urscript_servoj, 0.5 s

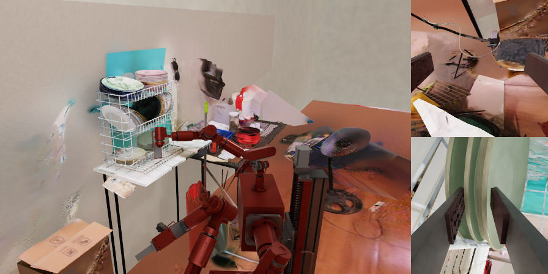R joints 31 89 -50 -34 80 93 -3, 641 -577 60, 29 -87 -41, 12 -39 91, 25. L joints -24 53 115 112 90 140 -37, 475 399 68, 75 -6 -66, -34 -89 -31, 94. Torso joints 360. Base. Head -60 15. Camera 249 1248 794, 3 -94 -34, -100 -4 0
servoj([0.5443, 1.5519, -0.8728, -0.5852, 1.3993, 1.6251, -0.0480]) # right
rq_move(188) # right
servoj([-0.4254, 0.9247, 1.9995, 1.9574, 1.5716, 2.4447, -0.6506]) # left
rq_move(0) # left
set_torso([0.360])
set_base([0.000, 0.000, 0.0000])
set_head([-1.0416, 0.2614])

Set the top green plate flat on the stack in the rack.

servoj([0.5428, 1.5517, -0.8701, -0.5672, 1.4053, 1.6247, -0.0680]) # right
rq_move(156) # right
set_head([-1.0389, 0.2609])
